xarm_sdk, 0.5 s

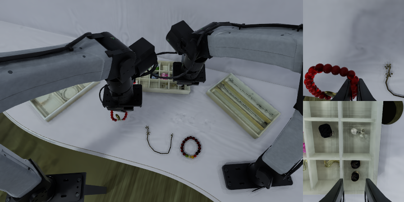R 319 -128 49, 16 -3 -99, -10 -100 1, 24. L 209 77 87, -1 -1 -100, -5 -100 1, 9. Camera -22 31 593, 45 -6 -89, -6 -100 3
right.set_servo_cartesian([319.1, -127.9, 49.0, 179.4, -9.2, -5.5])
right.set_gripper_position(210)
left.set_servo_cartesian([208.9, 76.7, 87.4, 179.3, 0.5, -2.9])
left.set_gripper_position(79)

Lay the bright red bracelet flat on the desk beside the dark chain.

right.set_servo_cartesian([319.2, -128.1, 49.0, 179.4, -9.2, -5.5])
right.set_gripper_position(212)
left.set_servo_cartesian([177.1, 52.5, 50.2, 180.3, 0.7, 10.2])
left.set_gripper_position(1)
